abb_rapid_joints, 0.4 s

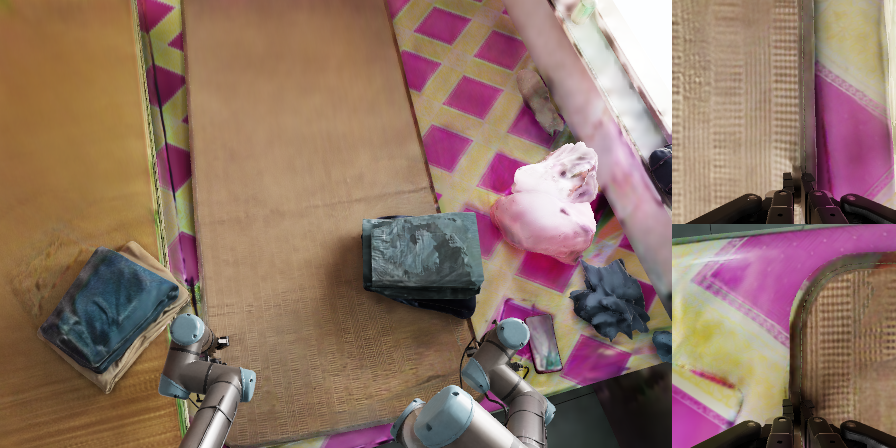R joints 31 -91 148 -147 -91 -52, 268 -532 26, -1 -1 -100, 13 99 -2, 9. L joints 63 -70 120 -139 -90 -19, 505 224 32, 0 0 -100, 13 99 0, 9. Camera 174 -13 1632, 35 -13 -93, -29 -96 3
T_ROB_R: MoveAbsJ [30.7,-90.9,147.6,-147.1,-91.1,-52.0], vmax, fine, tool0;
T_ROB_R: g_MoveTo 9.2;
T_ROB_L: MoveAbsJ [63.2,-70.4,119.6,-139.2,-90.0,-19.3], vmax, fine, tool0;
T_ROB_L: g_MoveTo 9.4;

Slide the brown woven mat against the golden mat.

T_ROB_R: MoveAbsJ [36.6,-90.1,146.7,-146.6,-90.4,-49.1], vmax, fine, tool0;
T_ROB_R: g_MoveTo 0.0;
T_ROB_L: MoveAbsJ [66.1,-73.2,123.8,-140.8,-90.1,-19.4], vmax, fine, tool0;
T_ROB_L: g_MoveTo 0.0;
